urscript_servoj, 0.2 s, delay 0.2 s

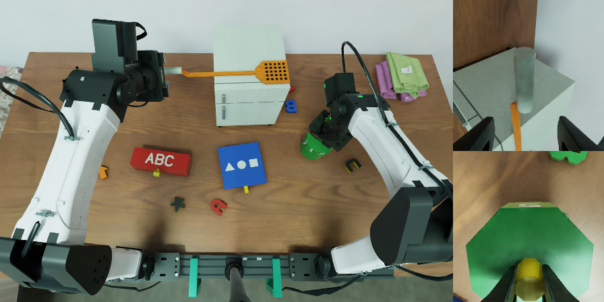R joints 3 101 76 -57 8 46, 353 -259 122, 15 -14 -98, -70 -71 -1, 16. L joints -7 93 93 -45 7 -97, 445 180 300, 68 -20 -70, 72 4 69, 45. Camera 67 33 794, 34 -1 -94, 0 -100 1
servoj([0.0543, 1.7578, 1.3275, -0.9929, 0.1377, 0.8088]) # right
rq_move(210) # right
servoj([-0.1304, 1.6243, 1.6211, -0.7809, 0.1250, -1.6938]) # left
rq_move(129) # left

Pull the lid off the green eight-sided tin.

servoj([0.0527, 1.7983, 1.2945, -0.9427, 0.1427, 0.7885]) # right
rq_move(251) # right
rq_move(127) # left
